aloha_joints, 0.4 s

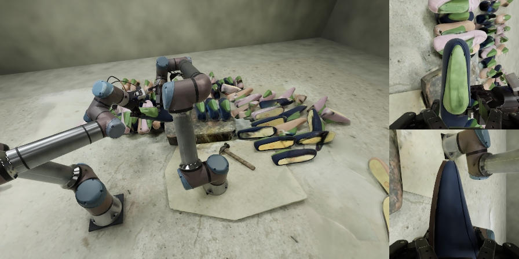R joints 94 -63 68 -42 -74 -75, 424 -64 201, -78 22 -58, -55 20 81, 67. L joints 32 -116 125 -139 -81 61, 385 22 279, 47 -46 -76, 74 -26 62, 68. Camera -480 -52 890, 70 -19 -69, -26 -97 0
[0.556, -2.026, 2.179, -2.420, -1.407, 1.068, 0.77, 1.648, -1.092, 1.187, -0.738, -1.290, -1.311, 0.77]

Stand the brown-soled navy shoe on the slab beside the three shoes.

[0.583, -1.888, 2.213, -2.595, -1.427, 1.090, 0.78, 1.648, -1.093, 1.187, -0.738, -1.290, -1.310, 0.33]
